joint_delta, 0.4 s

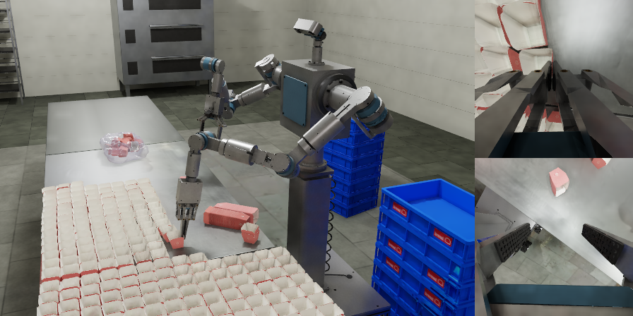R joints 142 -48 -94 -117 71 142 2, 328 -406 204, 19 5 -98, 60 -80 7, 92. L joints -137 -99 142 -58 -23 89 41, 603 153 41, 18 0 -98, -98 -1 -18, 1. Camera 947 1675 906, -32 -88 -34, -94 34 0

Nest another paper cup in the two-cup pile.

L497502498484498516497501
